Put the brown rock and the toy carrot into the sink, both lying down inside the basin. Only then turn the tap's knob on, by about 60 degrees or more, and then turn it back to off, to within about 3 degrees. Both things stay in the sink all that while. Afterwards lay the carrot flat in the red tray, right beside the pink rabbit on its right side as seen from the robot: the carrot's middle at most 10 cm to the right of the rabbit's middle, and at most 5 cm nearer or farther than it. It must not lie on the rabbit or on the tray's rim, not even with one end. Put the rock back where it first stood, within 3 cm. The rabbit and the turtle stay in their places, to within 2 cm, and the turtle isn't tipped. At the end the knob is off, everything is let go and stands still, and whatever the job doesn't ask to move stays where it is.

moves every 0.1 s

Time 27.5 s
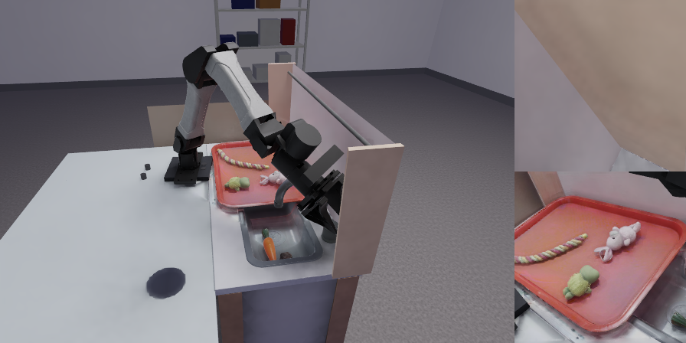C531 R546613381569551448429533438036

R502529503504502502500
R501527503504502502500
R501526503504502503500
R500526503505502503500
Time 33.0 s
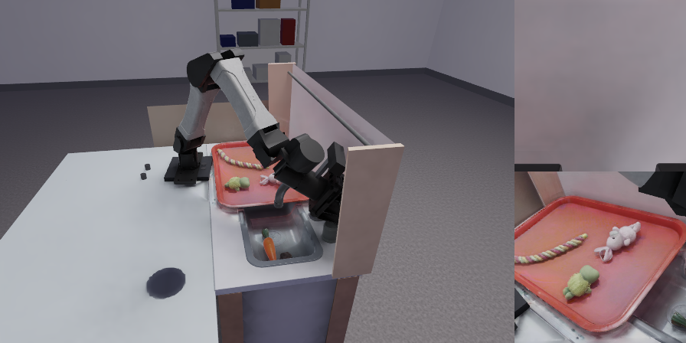C531 R551621395586550488484504401019

R499501495502507502510
R501498487499512501500
R500499483501519502500
R499500478501525503500
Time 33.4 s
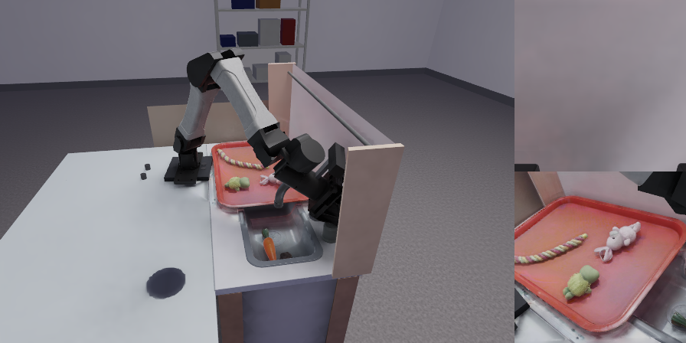C531 R551621395585552486479508403024

R495501473504533503500
R492503468507540503500
R486504464509544501500
R482505461510545500500
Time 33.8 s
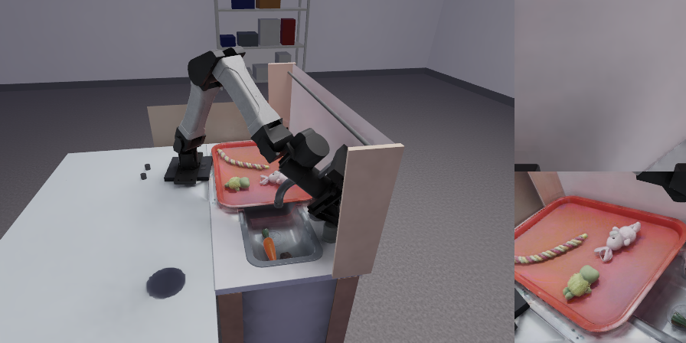C531 R551621393578555471455518413023

R480506463509539499500
R478507464507533499500
R479507468504526500500
R482506471503520500500
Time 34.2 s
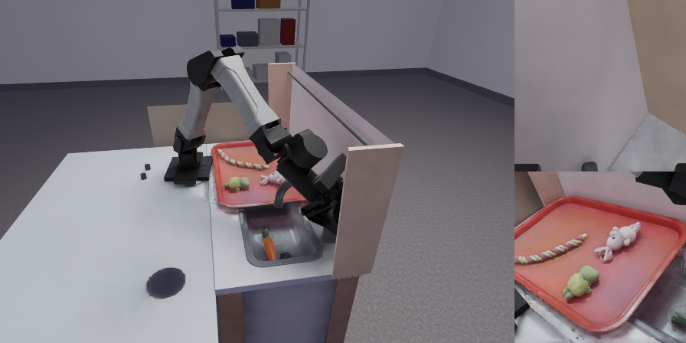C531 R547622390571559461437527428023

R487503475499515500500
R489503476497513501500
R490503477496511502500
R490503477495510502500
